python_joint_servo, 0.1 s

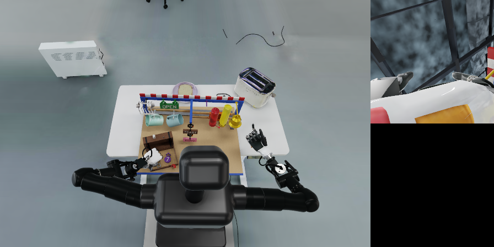R joints 0 -67 52 91 59 47 -11, 392 -349 319, 52 14 84, 79 29 -54, 59, tips -46 107 190, -50 190 198, -51 123 149, -71 125 142, -93 128 136. L joints -47 69 1 -127 127 -7 20, 252 230 59, -22 -5 -97, 85 -50 -17, 62, tips -1 123 174, 1 206 183, 17 140 131, 32 150 122, 53 158 115. Camera -172 33 1299, 51 1 -86, 3 -100 0
right.servo_j([0.005, -1.168, 0.905, 1.583, 1.027, 0.823, -0.188])
right.gripper.move(0.059)
right.move_thumb(-0.046, 0.107, 0.190)
right.move_index(-0.050, 0.190, 0.198)
right.move_middle(-0.051, 0.123, 0.149)
right.move_ring(-0.071, 0.125, 0.142)
right.move_little(-0.093, 0.128, 0.136)
left.servo_j([-0.814, 1.203, 0.019, -2.209, 2.219, -0.117, 0.349])
left.gripper.move(0.062)
left.move_thumb(-0.001, 0.123, 0.174)
left.move_index(0.001, 0.206, 0.183)
left.move_middle(0.017, 0.140, 0.131)
left.move_ring(0.032, 0.150, 0.122)
left.move_little(0.053, 0.158, 0.115)

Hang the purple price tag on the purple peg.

right.gripper.move(0.066)
right.move_thumb(-0.046, 0.107, 0.189)
left.servo_j([-0.842, 1.132, 0.010, -2.128, 2.265, -0.050, 0.232])
left.gripper.move(0.067)
left.move_thumb(-0.001, 0.124, 0.174)
left.move_index(0.002, 0.205, 0.183)
